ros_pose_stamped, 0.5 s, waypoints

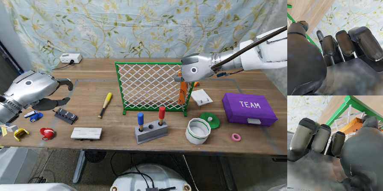R 491 -144 260, 83 -5 -55, -6 -100 -1, 57, tips -59 -128 237, -60 -201 238, -22 -139 139, -2 -145 134, 13 -153 126. L 387 300 260, 59 -10 -80, 78 -19 59, 23, tips -50 154 217, -52 188 218, -21 151 135, -3 156 125, 14 163 110. Camera 24 20 630, 69 2 -73, 1 -100 -2
right_pose: {position: {x: 0.4913, y: -0.1442, z: 0.2603}, orientation: {x: 0.881, y: -0.030, z: 0.473, w: 0.011}}
right_gripper: {position: 0.0571}
right_thumb: {thumb_x: -0.0593, thumb_y: -0.1278, thumb_z: 0.2369}
right_index: {index_x: -0.0604, index_y: -0.2008, index_z: 0.2383}
right_middle: {middle_x: -0.0215, middle_y: -0.1393, middle_z: 0.1392}
right_ring: {ring_x: -0.0021, ring_y: -0.1449, ring_z: 0.1336}
right_little: {little_x: 0.0128, little_y: -0.1531, little_z: 0.1264}
left_pose: {position: {x: 0.3870, y: 0.2999, z: 0.2605}, orientation: {x: 0.741, y: 0.594, z: 0.209, w: 0.233}}
left_gripper: {position: 0.0228}
left_thumb: {thumb_x: -0.0504, thumb_y: 0.1541, thumb_z: 0.2166}
left_index: {index_x: -0.0515, index_y: 0.1877, index_z: 0.2175}
left_middle: {middle_x: -0.0207, middle_y: 0.1506, middle_z: 0.1354}
left_ring: {ring_x: -0.0028, ring_y: 0.1560, ring_z: 0.1253}
left_little: {little_x: 0.0144, little_y: 0.1631, little_z: 0.1098}

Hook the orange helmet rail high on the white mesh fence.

right_pose: {position: {x: 0.4936, y: -0.1449, z: 0.2554}, orientation: {x: 0.880, y: -0.020, z: 0.474, w: 0.032}}
right_gripper: {position: 0.0148}
right_thumb: {thumb_x: -0.0593, thumb_y: -0.1277, thumb_z: 0.2369}
right_index: {index_x: -0.0601, index_y: -0.2002, index_z: 0.2383}
left_pose: {position: {x: 0.3870, y: 0.2999, z: 0.2606}, orientation: {x: 0.742, y: 0.593, z: 0.209, w: 0.233}}
left_gripper: {position: 0.0255}
left_thumb: {thumb_x: -0.0500, thumb_y: 0.1549, thumb_z: 0.2163}
left_index: {index_x: -0.0511, index_y: 0.1867, index_z: 0.2172}
